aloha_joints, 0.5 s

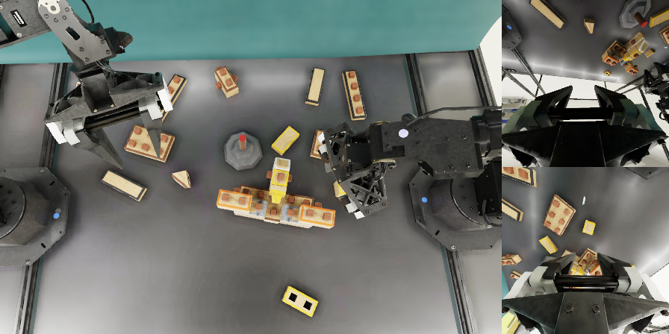R joints -4 -9 34 -3 66 157, 28 -184 118, 5 -1 -100, -94 -35 -4, 50. L joints 28 -8 12 -31 91 -77, 48 151 251, -49 -17 -85, 29 -96 2, 50. Camera -120 -7 704, 29 -2 -96, -3 -100 1
[0.492, -0.141, 0.214, -0.539, 1.595, -1.346, 0.83, -0.077, -0.161, 0.586, -0.049, 1.158, 2.735, 0.82]

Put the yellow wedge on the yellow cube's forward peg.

[0.492, -0.141, 0.214, -0.539, 1.595, -1.346, 0.83, -0.141, -0.205, 0.815, 0.019, 0.967, 2.946, 0.83]
